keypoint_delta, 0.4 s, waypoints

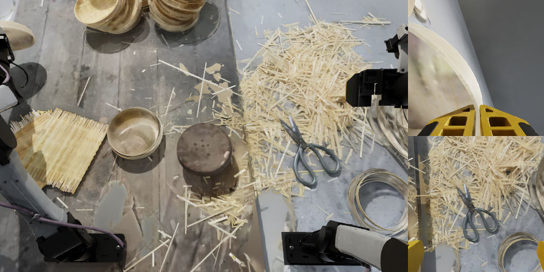R 337 480 301, -1 87 49, 100 1 0, 94. L -608 601 597, -31 -2 95, 32 -94 8, 1. Camera 801, -2 92 40, 100 2 0

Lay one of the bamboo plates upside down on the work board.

R500500500 L491549494463472481474465489
